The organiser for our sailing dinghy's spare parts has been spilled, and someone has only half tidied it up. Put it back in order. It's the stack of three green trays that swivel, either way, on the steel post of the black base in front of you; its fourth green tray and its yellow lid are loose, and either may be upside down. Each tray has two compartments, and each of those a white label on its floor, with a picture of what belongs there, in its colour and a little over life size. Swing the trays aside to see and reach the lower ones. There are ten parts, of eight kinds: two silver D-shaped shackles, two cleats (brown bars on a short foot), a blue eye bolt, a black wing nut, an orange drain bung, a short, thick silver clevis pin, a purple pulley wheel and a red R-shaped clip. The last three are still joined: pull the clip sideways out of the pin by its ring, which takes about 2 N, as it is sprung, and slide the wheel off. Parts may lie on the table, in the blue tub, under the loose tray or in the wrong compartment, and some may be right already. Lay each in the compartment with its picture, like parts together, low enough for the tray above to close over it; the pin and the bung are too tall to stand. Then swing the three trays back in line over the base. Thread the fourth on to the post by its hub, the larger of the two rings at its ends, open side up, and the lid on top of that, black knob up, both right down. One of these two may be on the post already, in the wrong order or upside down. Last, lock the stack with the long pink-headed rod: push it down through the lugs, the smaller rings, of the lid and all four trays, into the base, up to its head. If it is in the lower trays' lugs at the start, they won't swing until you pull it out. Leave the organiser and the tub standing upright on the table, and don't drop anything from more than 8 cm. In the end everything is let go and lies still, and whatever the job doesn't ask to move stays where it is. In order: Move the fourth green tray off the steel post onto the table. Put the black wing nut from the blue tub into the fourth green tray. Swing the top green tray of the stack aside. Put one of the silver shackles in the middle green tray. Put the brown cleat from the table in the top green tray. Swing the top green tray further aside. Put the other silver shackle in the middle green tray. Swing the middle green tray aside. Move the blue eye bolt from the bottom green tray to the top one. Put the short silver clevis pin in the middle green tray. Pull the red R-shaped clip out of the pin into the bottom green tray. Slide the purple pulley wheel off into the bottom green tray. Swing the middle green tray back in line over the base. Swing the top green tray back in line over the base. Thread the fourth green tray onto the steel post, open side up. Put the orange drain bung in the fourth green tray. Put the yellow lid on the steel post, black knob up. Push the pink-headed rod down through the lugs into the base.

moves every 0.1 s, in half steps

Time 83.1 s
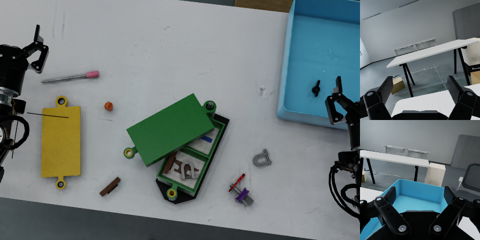C575 R599707335500503600599486501089e606673217 L413700365511497599404473510089e393674246

L529504488492504503493
L556510479483508506493
L569510473481512509495
L540504483489506506500
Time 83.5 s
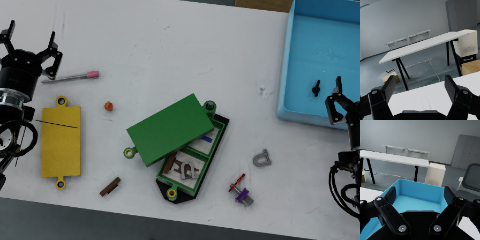C575 R599707335500503600599486501089e606673217 L423702361516508598406471517082e391672244

L540504483488506504492
L553510477483510506492
L569506473481512509495
L540500485491506505500
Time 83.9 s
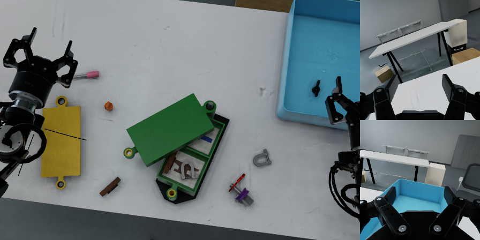C575 R599707335500503600599486501089e606673217 L433704357521520596409469526075e389669245

L542500484490508503492
L555510477483510506492
L571504474483512506495
L543498486490508503500
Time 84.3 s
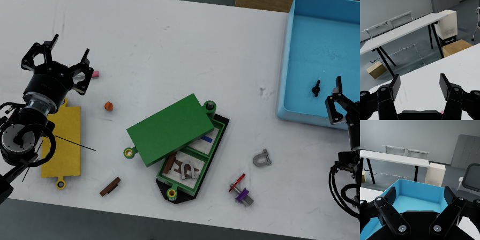C575 R599707335500503600599486501089e606673217 L444706352526531592412469535068e390668247

L545500486490508503492
L555510477483510506492
L573506472483512506495
L547498486490508503500
